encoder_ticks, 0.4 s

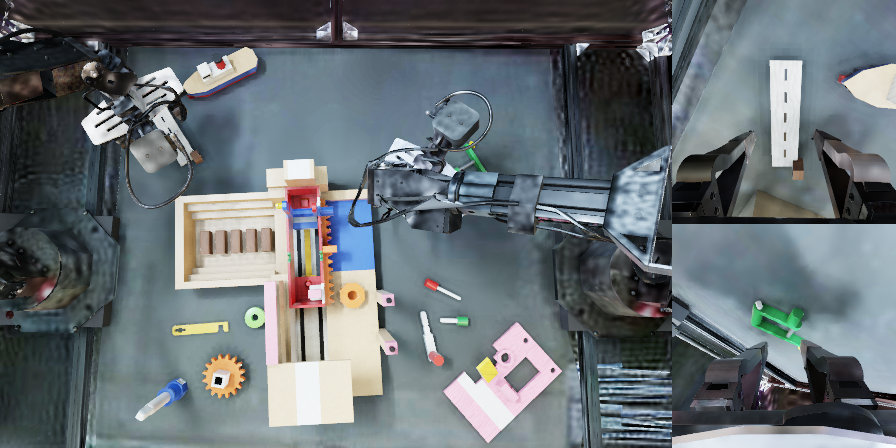R joints -15 26 11 -25 89 122, 162 -191 62, 27 -64 -72, 66 67 -35, 31. L joints 55 1 39 -2 50 112, 241 297 51, -2 -2 -100, 56 -83 1, 56. Camera 0 1 699, 12 0 -99, 1 -100 0
1873,2341,2178,1762,3061,3431,31,2677,2055,2495,2022,2616,3318,56

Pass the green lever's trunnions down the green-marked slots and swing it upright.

1906,2376,2175,1693,3121,3635,32,2677,2055,2495,2022,2616,3318,56
